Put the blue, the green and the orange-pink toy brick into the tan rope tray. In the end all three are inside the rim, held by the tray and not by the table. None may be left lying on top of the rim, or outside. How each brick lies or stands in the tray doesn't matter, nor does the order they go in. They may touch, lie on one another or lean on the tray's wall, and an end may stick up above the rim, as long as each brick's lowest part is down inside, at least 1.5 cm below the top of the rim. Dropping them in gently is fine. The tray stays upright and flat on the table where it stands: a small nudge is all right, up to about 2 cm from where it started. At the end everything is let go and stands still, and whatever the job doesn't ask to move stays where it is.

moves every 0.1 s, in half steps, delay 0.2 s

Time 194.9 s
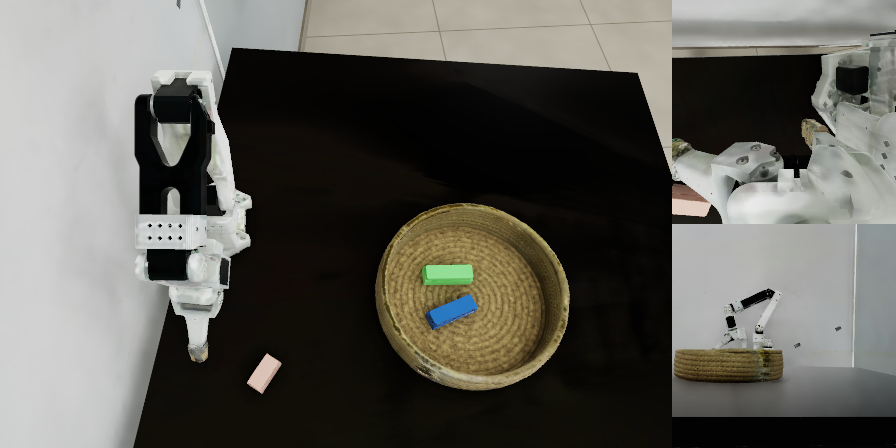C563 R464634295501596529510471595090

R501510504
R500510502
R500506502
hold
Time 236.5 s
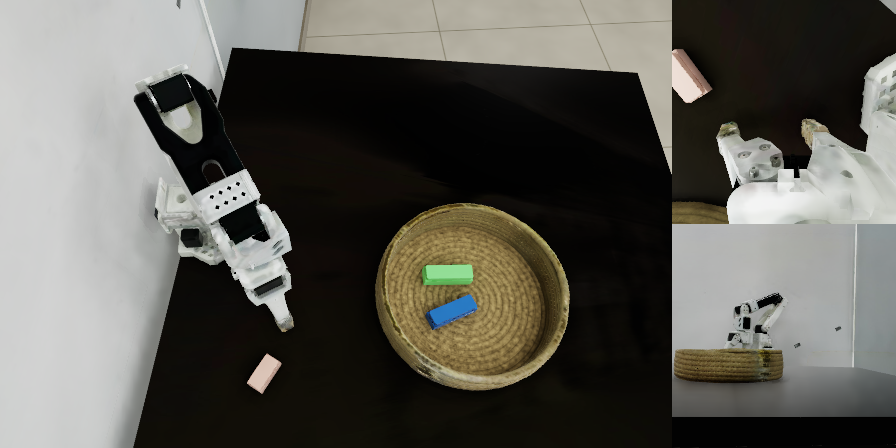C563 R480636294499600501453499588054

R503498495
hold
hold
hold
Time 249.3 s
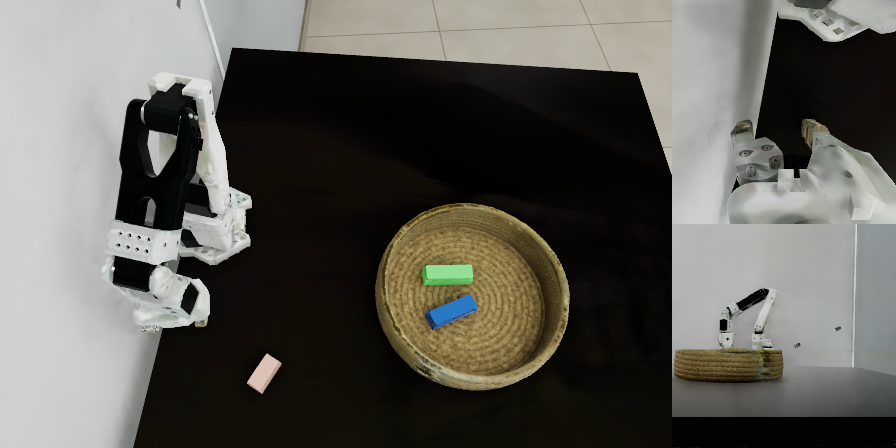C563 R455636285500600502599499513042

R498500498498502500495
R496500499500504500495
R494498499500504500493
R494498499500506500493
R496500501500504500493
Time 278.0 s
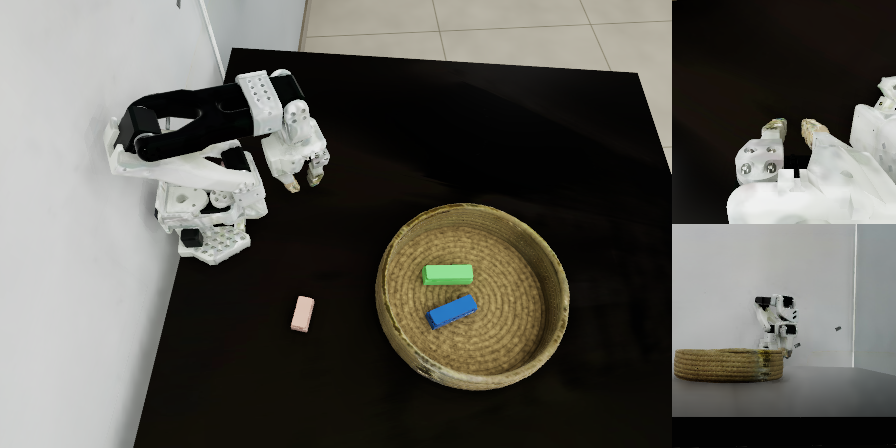C563 R491629328501600501408502461013

R498516500
R498514500
R498514498
R498512498
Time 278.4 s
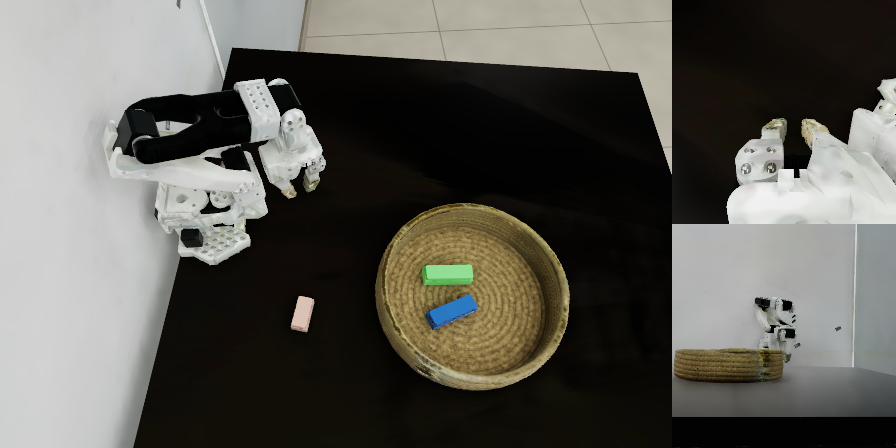C563 R490632328501600500408501460013

R498512500
R498514500
R498508498
hold
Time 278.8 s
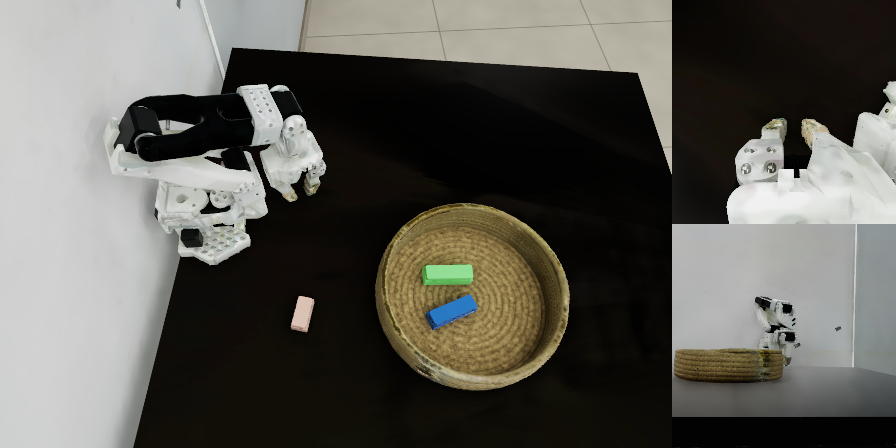C563 R490634328501600500408501460013

hold
hold
R501502492500506500500
R503502485500514500500
R508502476500528500500
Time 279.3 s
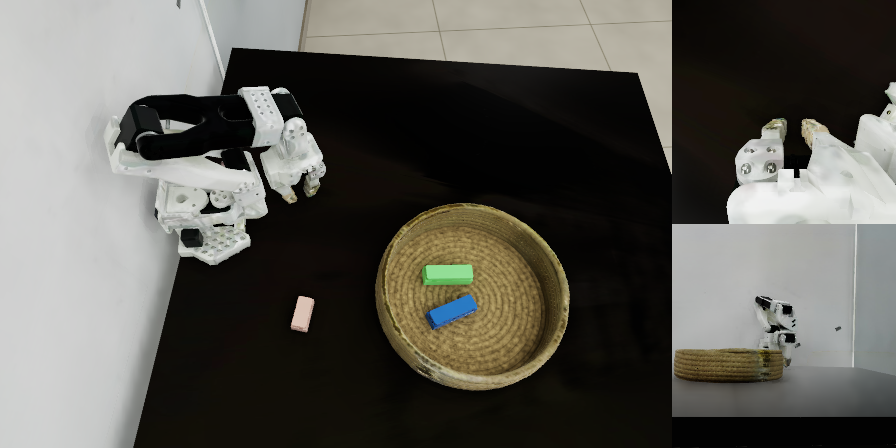C563 R490635328500600500408500460013

R509500470500536500500
R509500468500538500500
R506500466500540500500
R504500467500540500500
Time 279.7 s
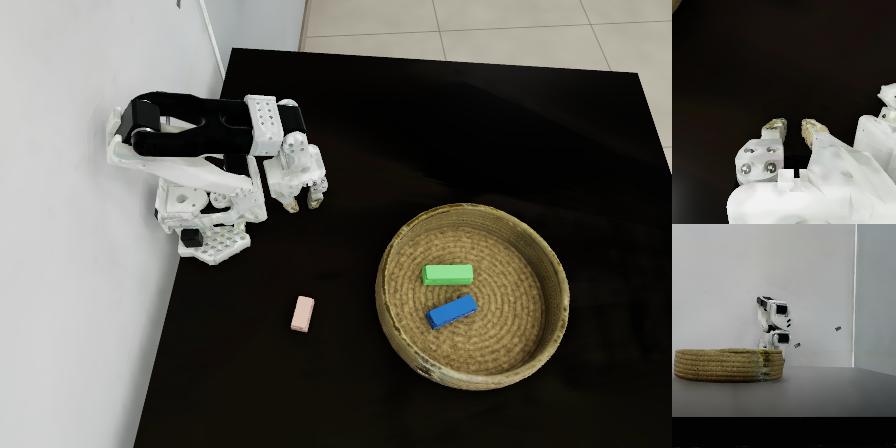C563 R491635324500600500403500475013

R503500469500540498500
R499500470500540498500
R498500468500540498500
R496500468500542500500
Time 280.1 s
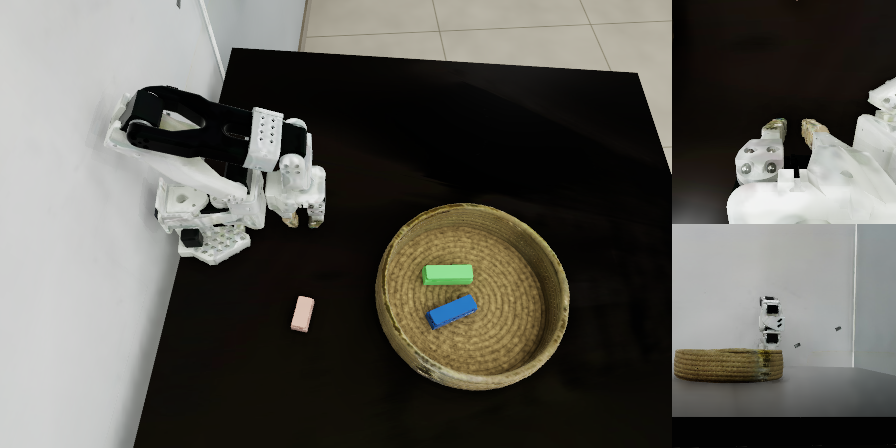C563 R491636317499600500400499505013

R494498467500542498500
R488500466500540498500
R486500464500540500500
R484500464500536500500
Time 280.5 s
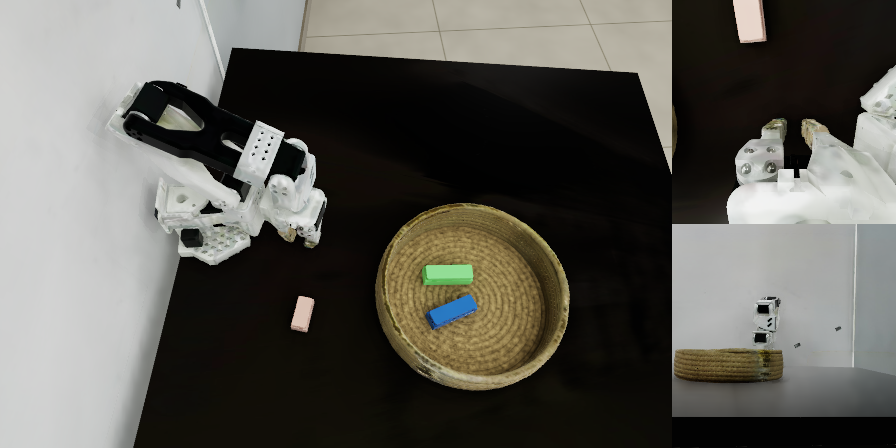C563 R490636311499600500405499530013

R480500465500532500500
R476500466500524500500
R476500466500518498500
R476500468500506500500
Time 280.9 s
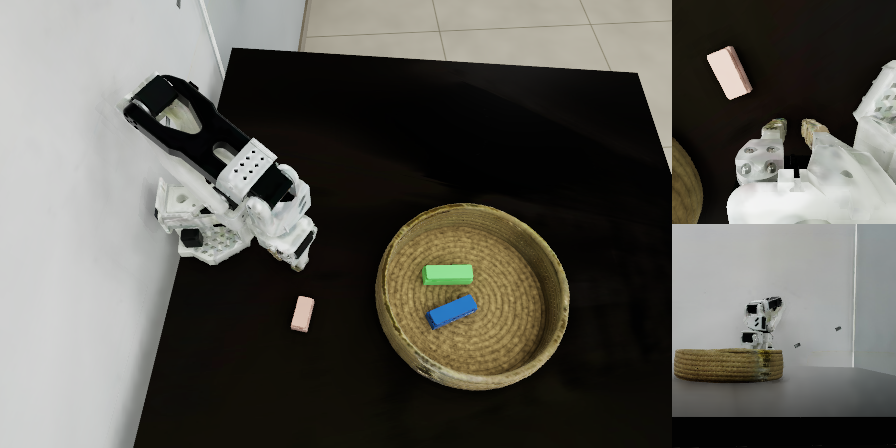C563 R486635302500600500417499556013

R476500466500496500500
R477498463498492498500
R477498463498490498500
R477500463500494500500
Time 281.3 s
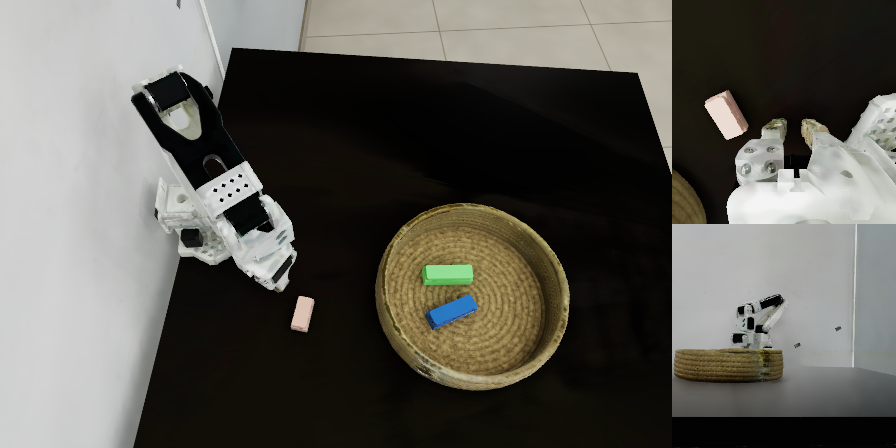C563 R480636296499600502418498557013

R479500463500496500500
R479498463
R477498463
R477498463498504498500
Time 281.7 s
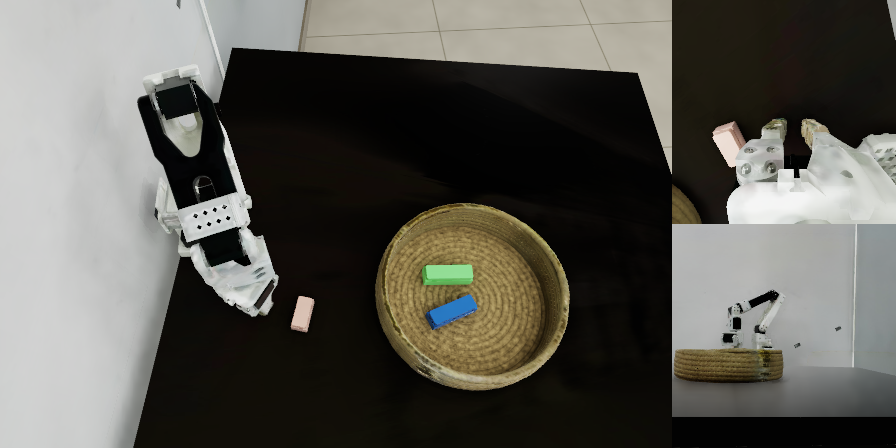C563 R476636289499600503414498552013

R477498461498506498500
R477500461498506500500
R477500463498506500500
R475498464
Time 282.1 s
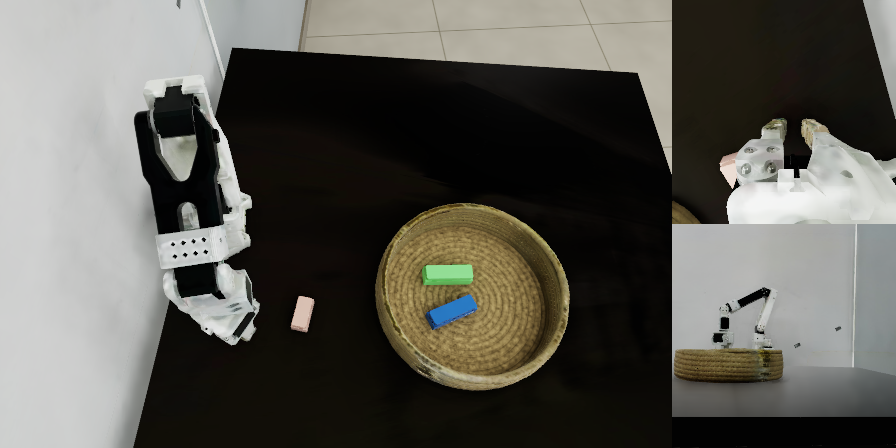C563 R472636282500600503415498553013

R475498462
R475500464498498500500
R476500466498494500500
R476498466500488500500
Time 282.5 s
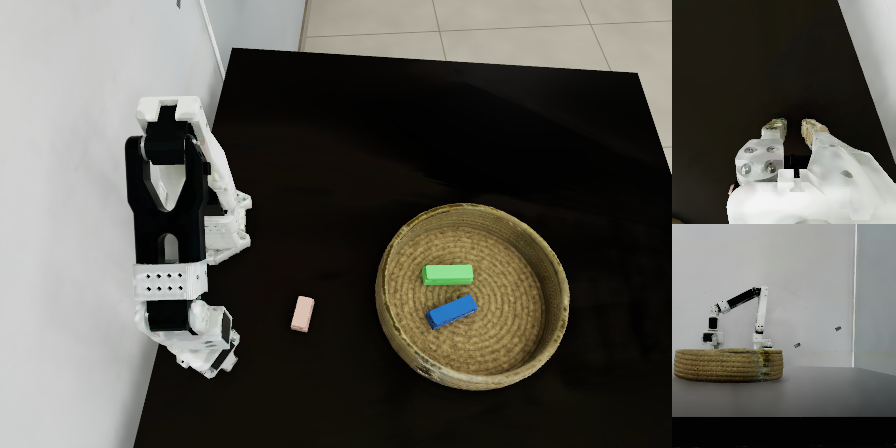C563 R467636274500600500416500554013

R476498466500482500500
R477500463500476500500
R479500463502472500500
R483498462500472500500
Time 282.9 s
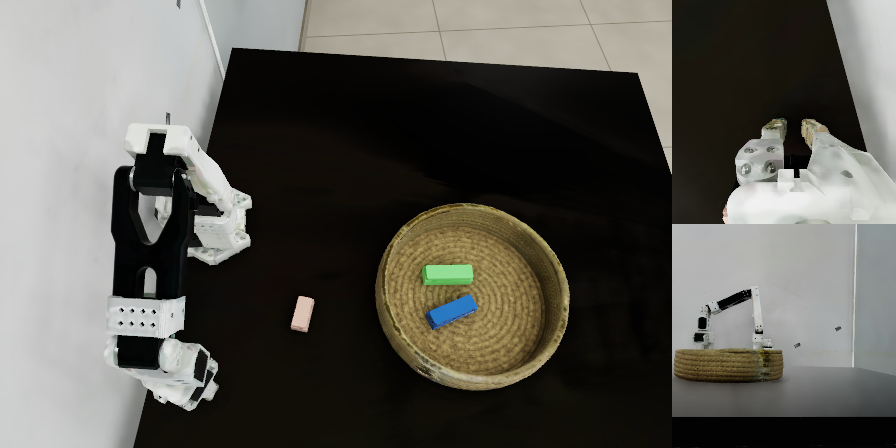C563 R463636266500600500410500543013

R485498462498474500500
R487500460492474501500
R487500460486476502500
R489498461484480503500
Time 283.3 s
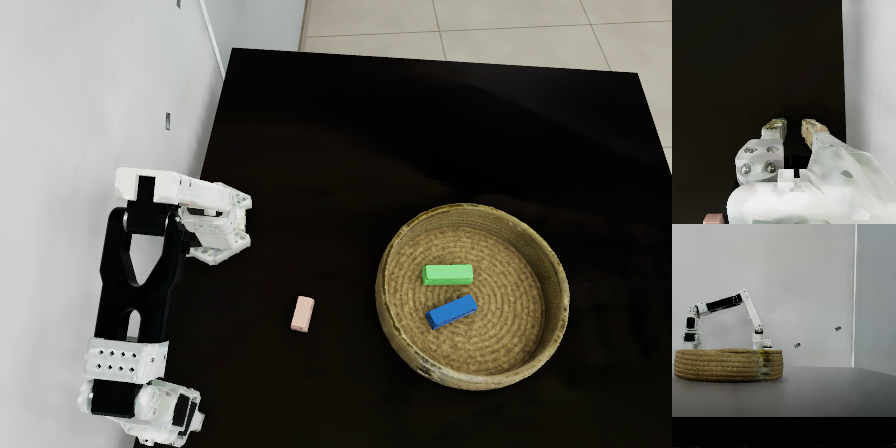C563 R460636258500600499402500522013

R490498463485484505500
R492500475488490502500
R495500481488494502500
R494500479486494502500
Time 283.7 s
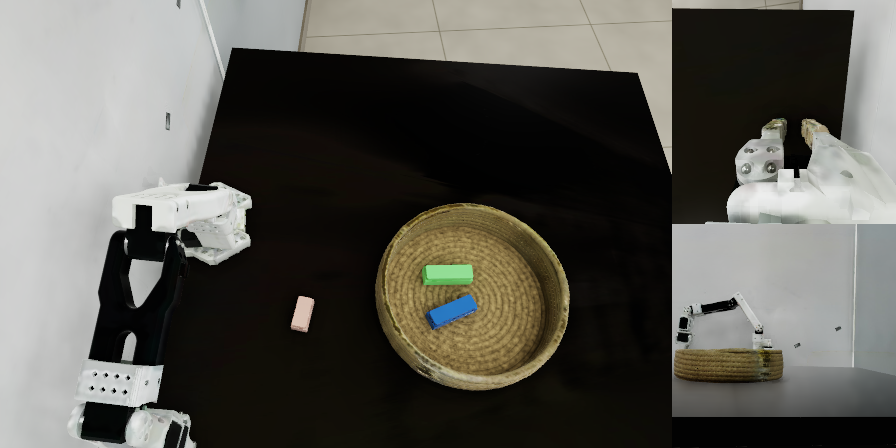C563 R459636251499600491400500508013

R495498481486496502500
R495498483488496502500
R496498489492498501500
R498500490494498501500
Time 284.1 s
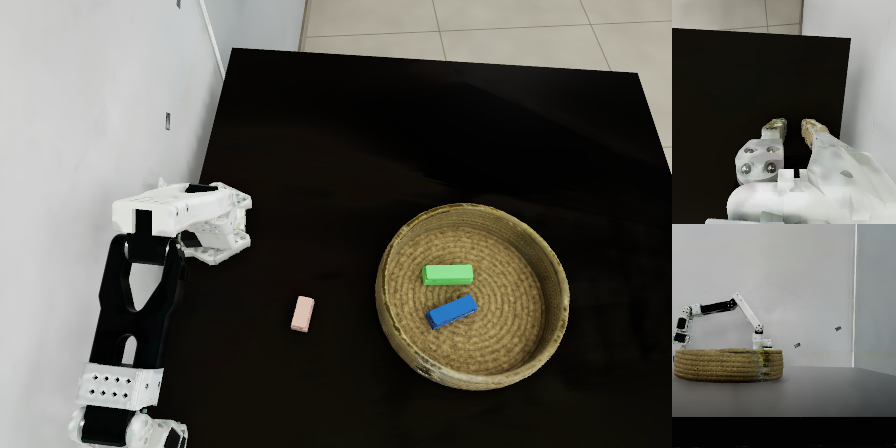C563 R459636247498598481400498503013

R498500486490498502500
R498500486490498502500
R497500492
hold
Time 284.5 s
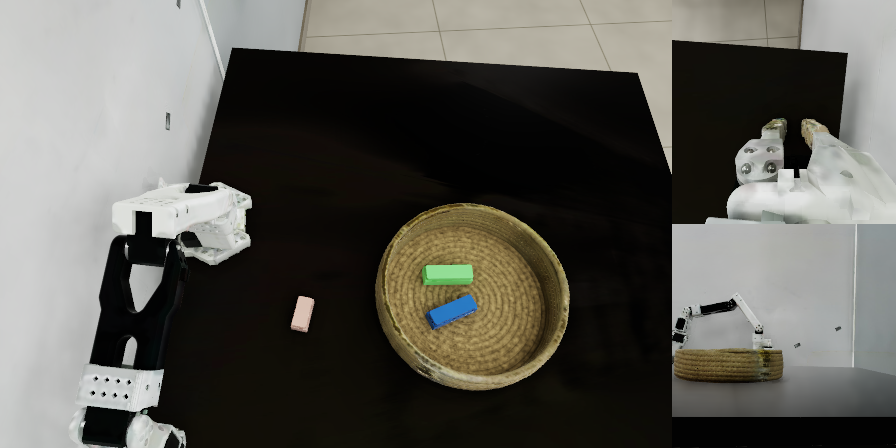C563 R458636244497597475400497502013

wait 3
R499496504502508498500
R497490509505518495500
R496486513509528492500
R495482517509534492500
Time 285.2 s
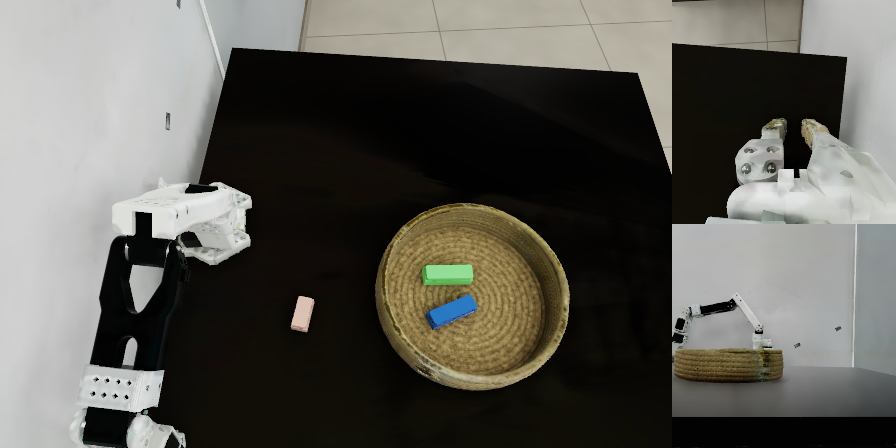C563 R458636244497597474400497502013

R493482517509536492500
R491486520511538492500
R491488520511538492510
R493488519509538494510
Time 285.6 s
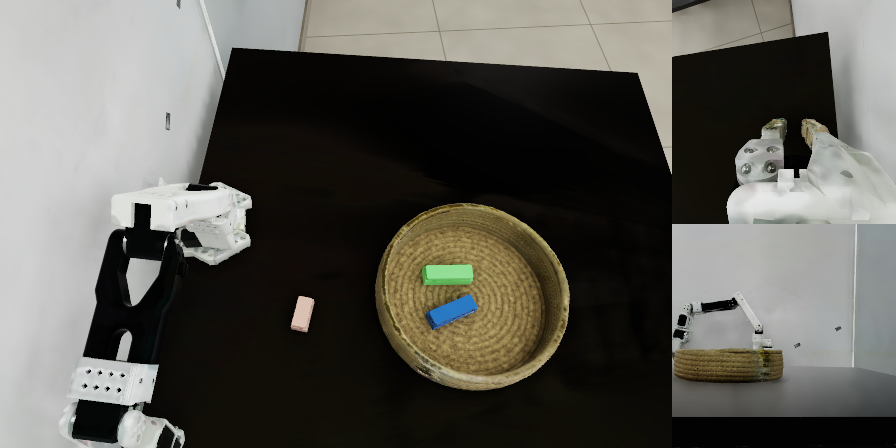C563 R458633247498598482404502526013

R494490521509538494516
R492492524511538494511
R492494524513538496517
R492494524513538496512
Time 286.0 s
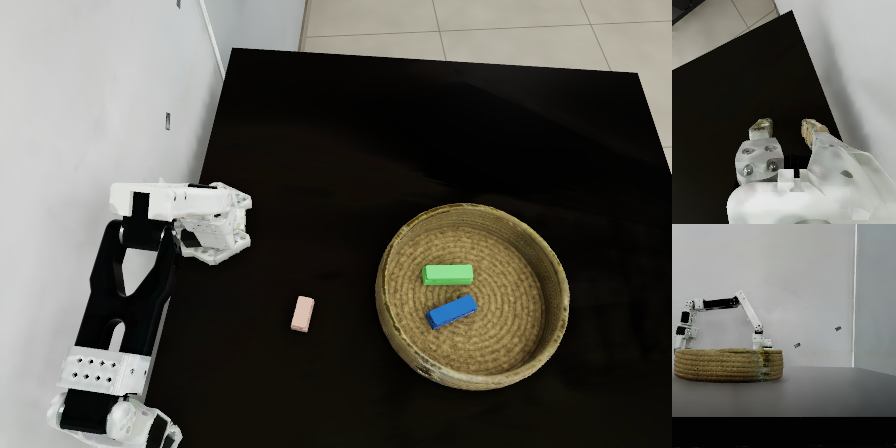C563 R457631251498599489414504551028

R494494523511538496518
R492496526512538498512
R494496525512538498518
R494496523512538498512
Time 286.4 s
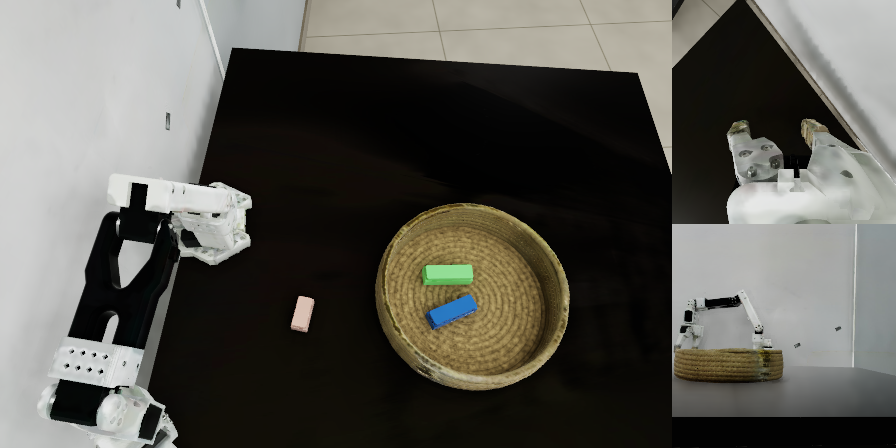C563 R456630255499600497429502570045

R492496524512538500518
R492498526514538500512
R494498525514538500518
R494498523513538502512
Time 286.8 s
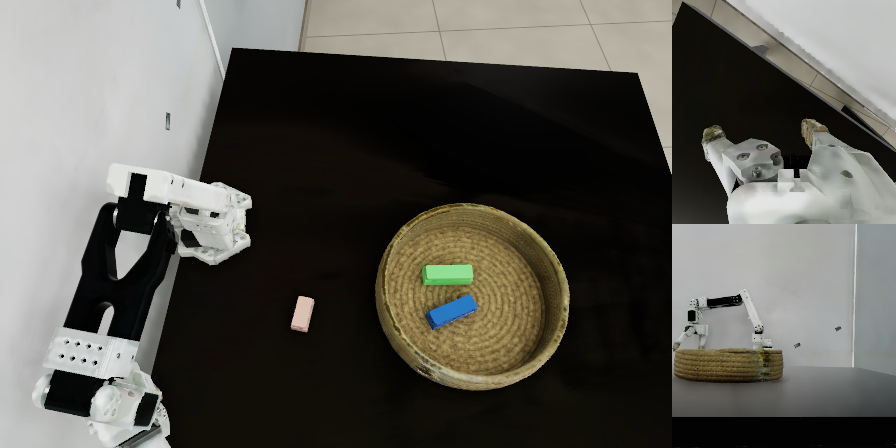C563 R455630259501600505449496586066

R492498524513538502513
R492500526514538502508
R494500525514536502505
R494502525515536503500
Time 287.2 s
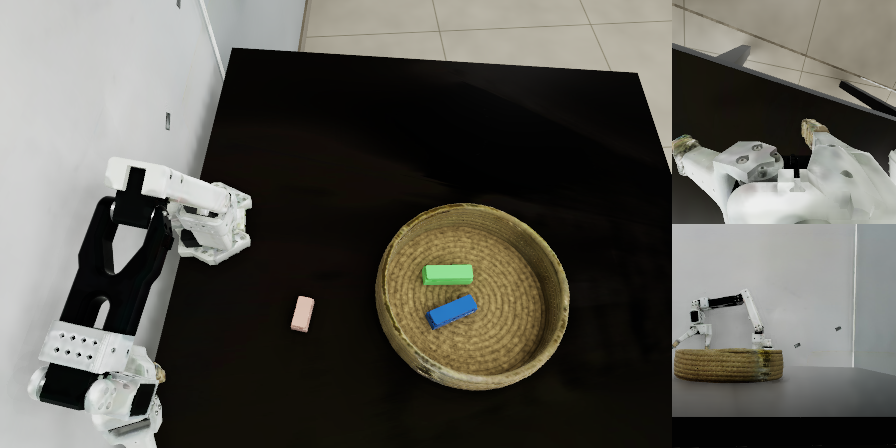C563 R454630265504599515477486596086

R494502523513536504500
R494504523513536504500
R496506521513532504500
R497506517513526504500
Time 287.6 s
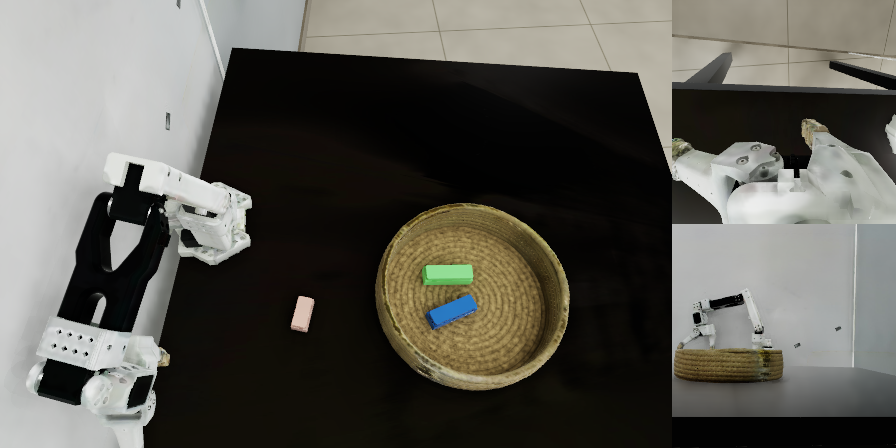C563 R453631269506597523502477597089

R498512511507516503500
R497516507502506500500
R497516505
R498514502
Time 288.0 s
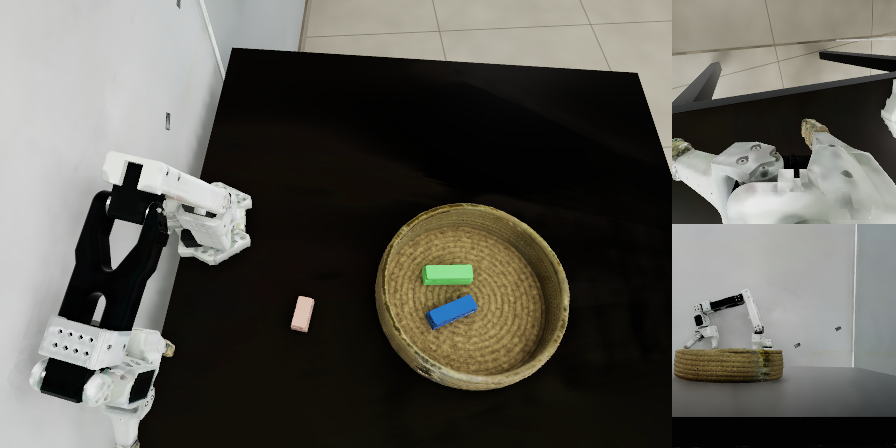C563 R453633272508596527515472595089

R498514502
R498512502
R498510502
R498510502
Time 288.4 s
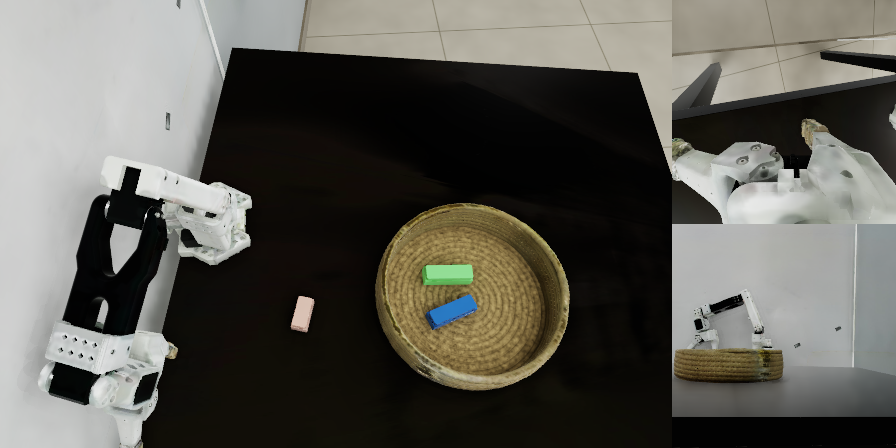C563 R452635272508596527516472595089

R498506502
hold
hold
hold
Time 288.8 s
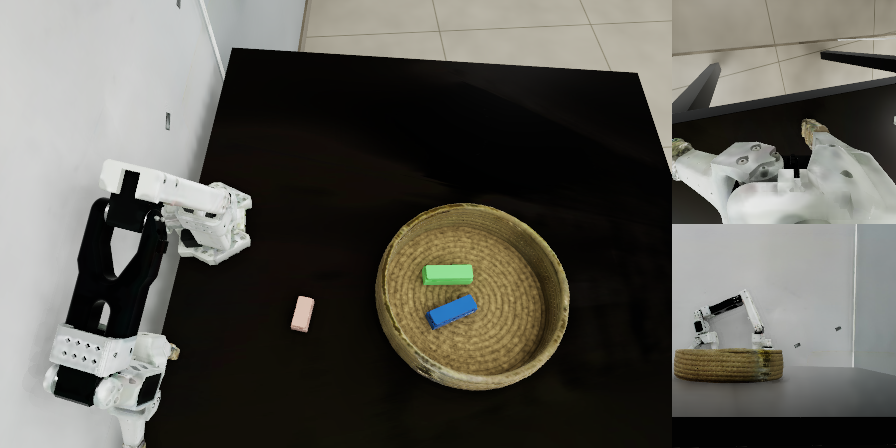C563 R452637272508596528516471595089

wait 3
R499498492489502504488
R498496486477502508488
R497492484473500509479
R497494484475498506486
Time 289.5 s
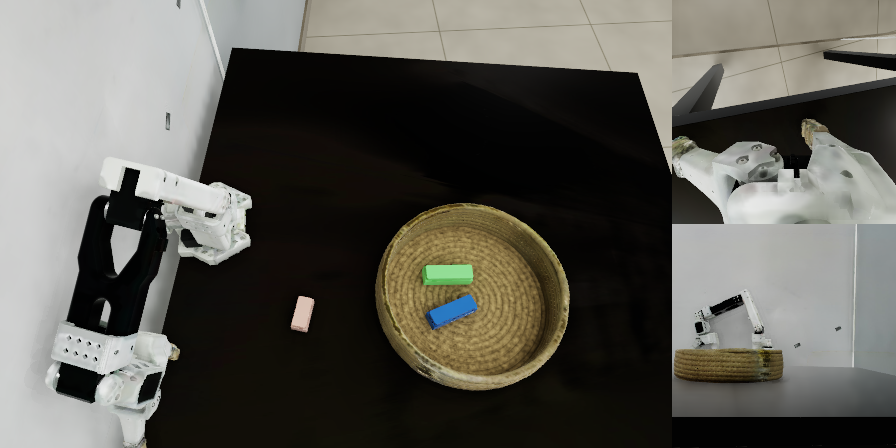C563 R452638271507597523517476595083

R498496490487498504491
R501496492489498504486
R498494486481498505487
R498494490485498505492
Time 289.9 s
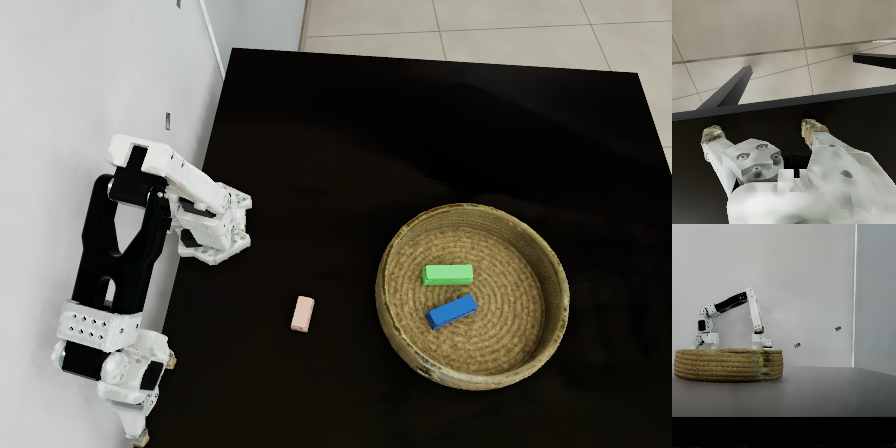C563 R451637269503600509518491598064

R500496490494498501486
R500498488500498500487
R501500492500498500491
R501500496
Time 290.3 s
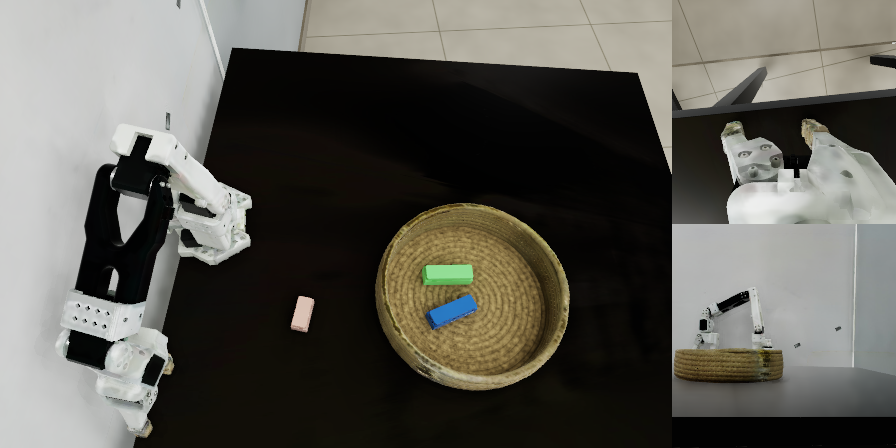C563 R451636267500600501518499598047

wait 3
R504498499
hold
hold
R501498496500498500495
R499498494500498500495
R499500496502500500493
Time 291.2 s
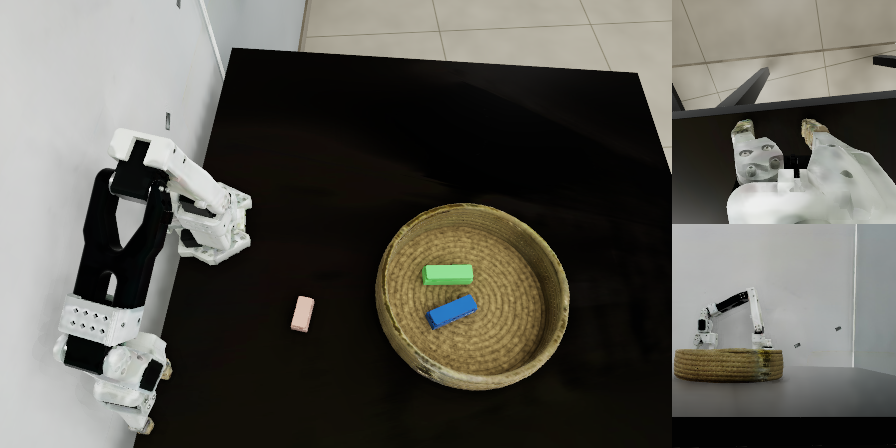C563 R450636266500600500518500598041

R499500496502500500493
R501500496500498500493
R502500500500498500493
R500500500500500500493
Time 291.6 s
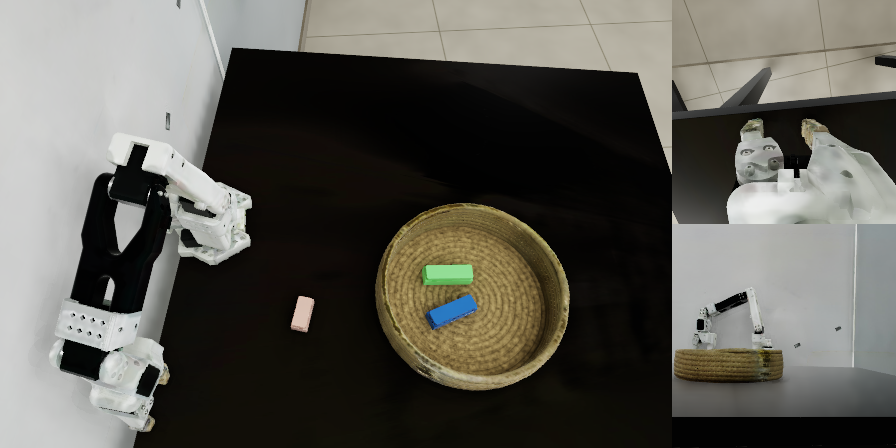C563 R450636264500600500518500598032

R502500500502500500493
R502500502502498500493
R500500502502498500493
R502500502500498500493
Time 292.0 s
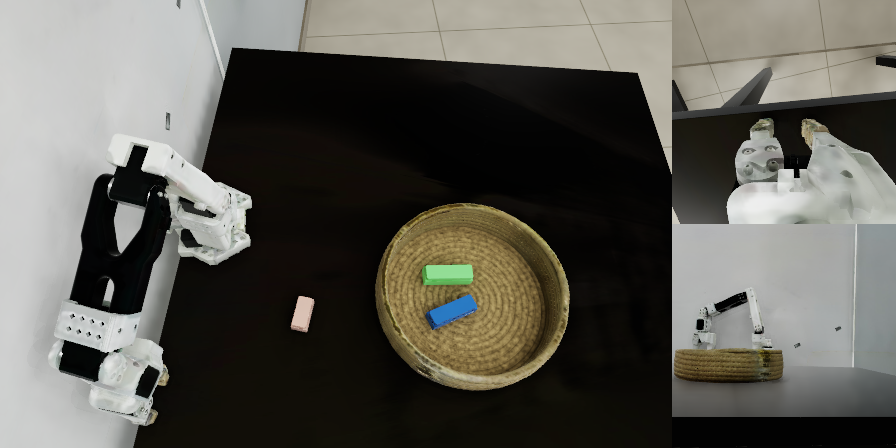C563 R450636264500600499518501598023

R502500502500500500493
R502500500500500500493
R500500500500500500494
hold
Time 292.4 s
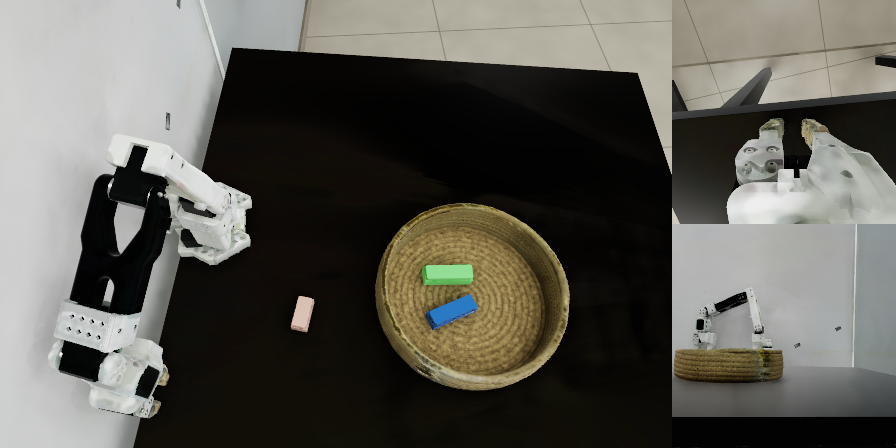C563 R450636264500600500518500598015

hold
hold
hold
R503490506504506499500
